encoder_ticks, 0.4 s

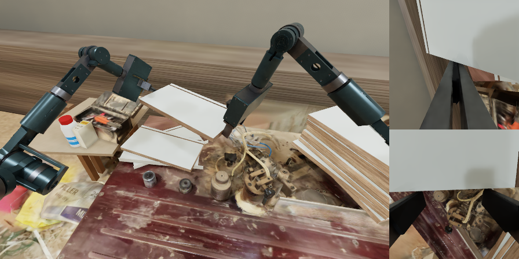R joints -11 76 38 -77 68 106 3, 577 -126 305, 17 21 -96, 77 -64 0, 80. L joints -150 -89 121 -65 -41 71 100, 818 178 307, 53 -50 -68, -53 44 -73, 0. Torso joints 56. Base. Camera 105 -1 684, 77 0 -64, 1 -100 0
1922,2915,2486,1167,2821,3251,2086,80,341,1037,3420,1312,1587,2861,3184,0,56,0,0,2048

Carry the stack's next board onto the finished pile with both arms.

1875,2971,2464,1247,2769,3133,2005,80,405,1096,3392,1286,1594,2828,3205,0,56,0,0,2048
